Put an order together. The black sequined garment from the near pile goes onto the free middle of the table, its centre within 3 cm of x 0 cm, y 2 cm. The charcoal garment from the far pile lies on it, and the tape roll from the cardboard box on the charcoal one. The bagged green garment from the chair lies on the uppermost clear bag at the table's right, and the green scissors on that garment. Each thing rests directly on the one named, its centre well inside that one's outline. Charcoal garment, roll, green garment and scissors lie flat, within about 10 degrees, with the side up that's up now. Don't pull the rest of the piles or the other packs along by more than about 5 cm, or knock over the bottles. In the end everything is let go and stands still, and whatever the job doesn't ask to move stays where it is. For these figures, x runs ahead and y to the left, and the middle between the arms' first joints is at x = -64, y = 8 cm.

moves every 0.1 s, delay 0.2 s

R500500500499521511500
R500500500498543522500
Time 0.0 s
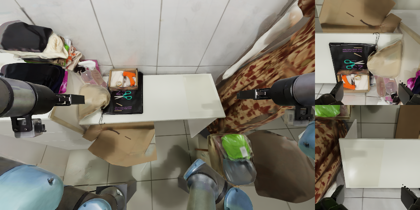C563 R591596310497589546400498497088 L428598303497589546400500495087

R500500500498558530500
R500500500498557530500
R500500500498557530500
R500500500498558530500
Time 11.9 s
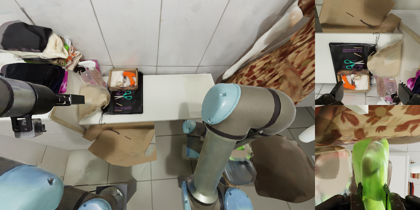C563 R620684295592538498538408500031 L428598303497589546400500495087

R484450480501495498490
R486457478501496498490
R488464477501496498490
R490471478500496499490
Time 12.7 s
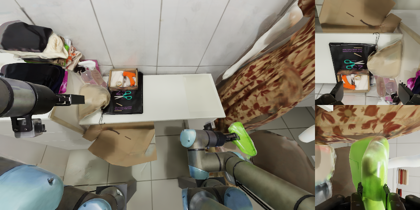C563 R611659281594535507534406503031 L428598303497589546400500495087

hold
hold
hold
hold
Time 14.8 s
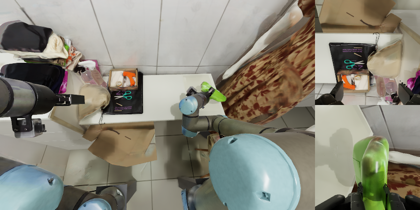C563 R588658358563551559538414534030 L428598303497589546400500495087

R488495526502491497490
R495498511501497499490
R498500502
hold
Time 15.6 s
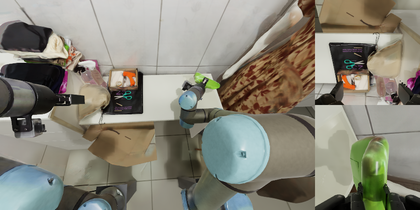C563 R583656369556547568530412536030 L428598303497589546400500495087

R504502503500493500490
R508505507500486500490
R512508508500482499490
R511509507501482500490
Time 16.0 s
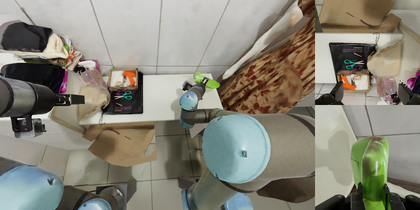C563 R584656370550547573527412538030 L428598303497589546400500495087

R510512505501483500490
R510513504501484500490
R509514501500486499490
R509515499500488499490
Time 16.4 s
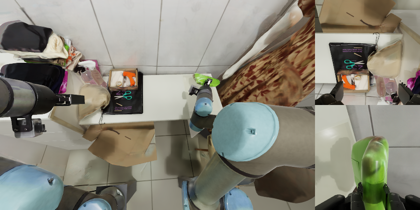C563 R588660373531545584517411542030 L428598303497589546400500495087

R506515496500491499490
R505516494501493500490
R503515492501495500490
R503515491501497500490
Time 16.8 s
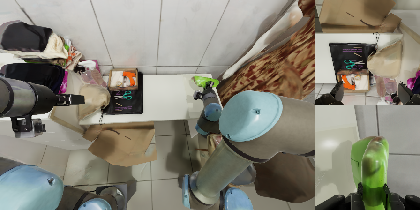C563 R590664372522544587511410543030 L428598303497589546400500495087

R502514491
R502515491500498500490
R501515491
R501515491
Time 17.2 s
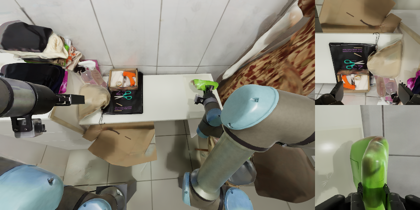C563 R591669369520543588510410542030 L428598303497589546400500495087

R501515491500499500490
R502515491
R502516491
R501516492500499500490
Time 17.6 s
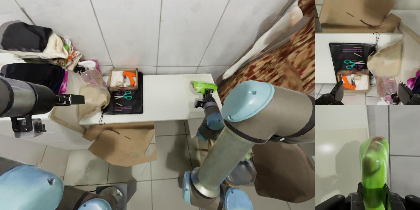C563 R591674366518543589509410542030 L428598303497589546400500495087

R501516492
R501516492
R501516492
R501516492
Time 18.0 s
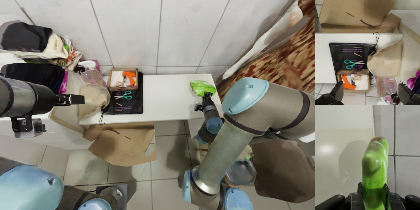C563 R591679363517543589508410542030 L428598303497589546400500495087

R501516492
R501516493
R501516493
R501516493
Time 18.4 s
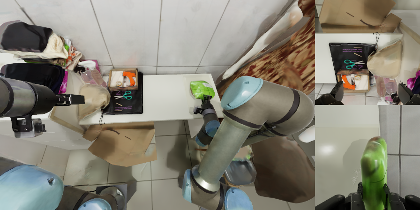C563 R591684361517543589508410542030 L428598303497589546400500495087

R501509494500500500514
R500502497500500500513
R500495499500500500528
R500492500500500500522
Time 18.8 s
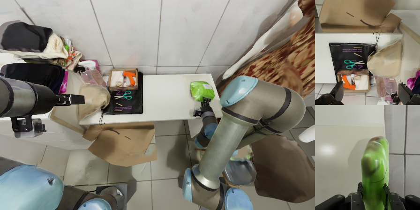C563 R591687359517542589508409542040 L428598303497589546400500495087

R499494494500500500515
R498497488
R498500484
R498502484
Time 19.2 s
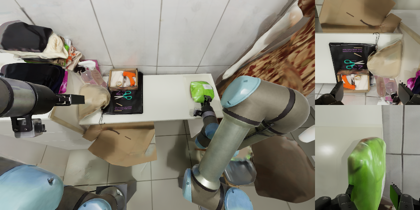C563 R591685357517542589508409541058 L428598303497589546400500495087

R498502484
R497502484
R498502484
R497502484
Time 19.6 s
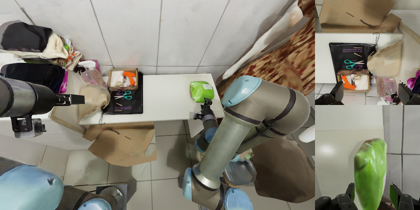C563 R590684352517542589508409541058 L428598303497589546400500495087

R498501484
R497500484498500500500
R498497486496500500500
R497493487495499501500
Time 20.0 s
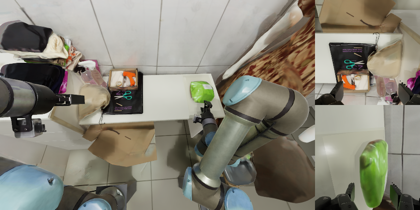C563 R589684345517543589508410542058 L428598303497589546400500495087

R498488491494499501494
R498487493493499501494
R498485496492499501492
R498486495492498501500
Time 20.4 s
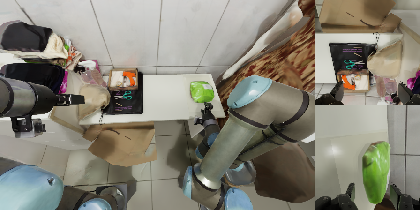C563 R588680342515550585509414550052 L428598303497589546400500495087

R498486496492498501495
R499486496492498501500
R499486497492499501494
R498485497493498501500
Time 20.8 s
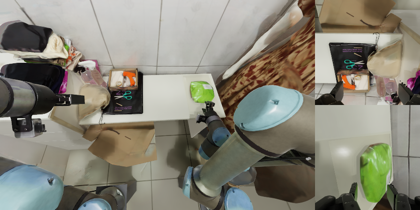C563 R587675341512559580509419558047 L428598303497589546400500495087

R498485497493498501494
R498485497492498501500
R499485497492499501494
R498486497492499501500
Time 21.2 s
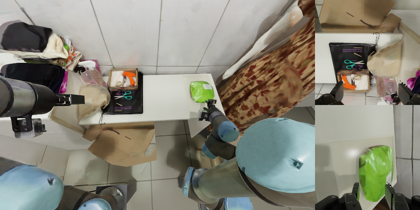C563 R586670340510567574509426566041 L428598303497589546400500495087

R499491498495499501500
R500497499
hold
hold
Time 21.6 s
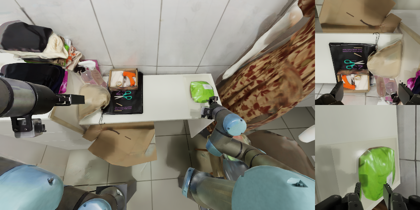C563 R586666339508571570509429570037 L428598303497589546400500495087

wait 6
R497500503
R490499512499499501500
R479499526498497502500
R465499538496495503500
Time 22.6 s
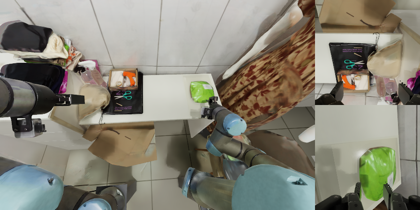C563 R585667340508571570509430571037 L428598303497589546400500495087

R450501548494494503500
R432501554493493502500
R415502556492492502500
R396502552492492501500
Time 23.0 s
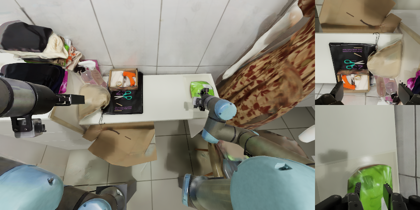C563 R565667360499577564505436577037 L428598303497589546400500495087

R380503545492491501500
R366505534493491500500
R358506520494491499500
R354507504494492498500
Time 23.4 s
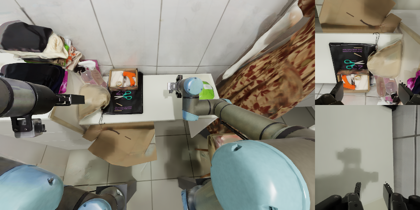C563 R520668376492582556497444582038 L428598303497589546400500495087

R357506489495492497500
R366506477496492497500
R382506470498493497500
R402506468499494497500
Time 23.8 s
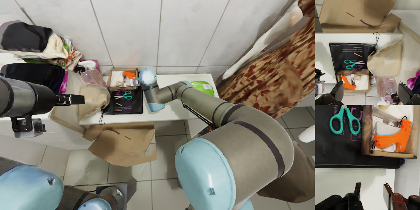C563 R475670374489586551488448585038 L428598303497589546400500495087

R427505471499496498500
R455503480
R481501491
R495500498
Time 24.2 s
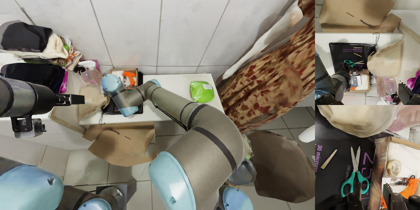C563 R445672364489587549481450585038 L428598303497589546400500495087

hold
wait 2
R499506501500500499492
R499511503500500499492
R499515505500500500486
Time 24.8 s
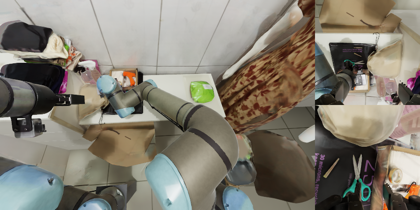C563 R444673365489587549481450585033 L428598303497589546400500495087

R499514506500499500493
R500514506500499500487
R500514505500500500493
R499514506501500500487
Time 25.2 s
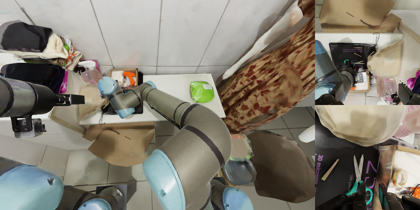C563 R443678366489587548480450585019 L428598303497589546400500495087

R499515506500500500492
R499514506500500500488
R500514506500500500494
R499514506500500500492
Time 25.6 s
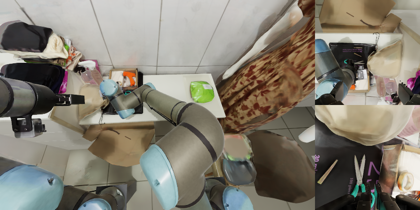C563 R443683368489587548480450585009 L428598303497589546400500495087

R499514508
R499513508
R499513508
R499512507
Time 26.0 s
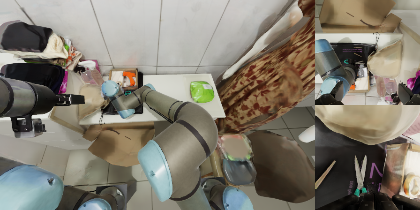C563 R443688371489587548480450585001 L428598303497589546400500495087

R499510506
R499509506
R499508505
R500505504
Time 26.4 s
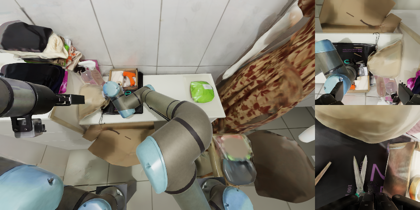C563 R442692373489587548480450585001 L428598303497589546400500495087

R500501502
R503499497
R506500492
R509499490
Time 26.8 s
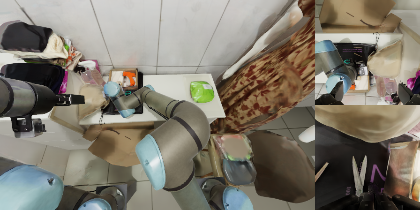C563 R443693373489587548480450585001 L428598303497589546400500495087

R510499491
R507499494
R504493497
R501486501
